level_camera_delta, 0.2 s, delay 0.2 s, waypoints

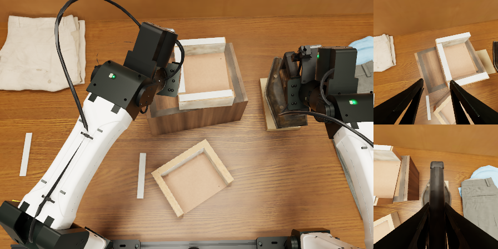R 255 671 347, -4 79 61, 99 -3 11, 26. L -59 623 354, 12 81 58, 98 -1 -19, 50. Camera 907, -1 94 35, 100 1 0

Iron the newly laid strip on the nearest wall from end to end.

R526572512500507502474 L532544552496470502501
